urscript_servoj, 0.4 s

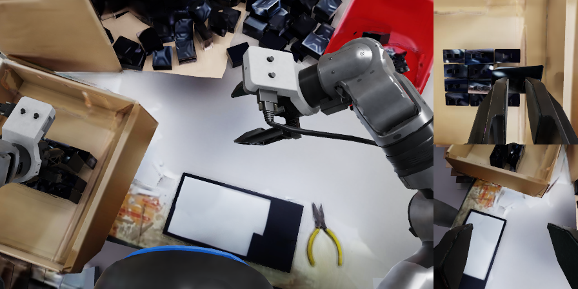R joints -86 -57 50 10 49 34 72, 299 -32 281, -9 76 -65, 100 8 -4, 66. L joints -39 92 -21 -6 -90 69 5, 271 268 160, 40 -10 -91, -28 -96 -2, 14. Camera 91 -8 753, 33 1 -94, 4 -100 0
servoj([-1.5078, -0.9987, 0.8760, 0.1672, 0.8590, 0.5961, 1.2538]) # right
rq_move(50) # right
servoj([-0.6782, 1.6029, -0.3705, -0.1128, -1.5742, 1.2113, 0.0894]) # left
rq_move(210) # left

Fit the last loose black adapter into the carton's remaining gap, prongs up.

rq_move(46) # right
servoj([-0.6449, 1.5996, -0.3814, -0.0973, -1.5319, 1.1680, 0.0558]) # left
rq_move(255) # left
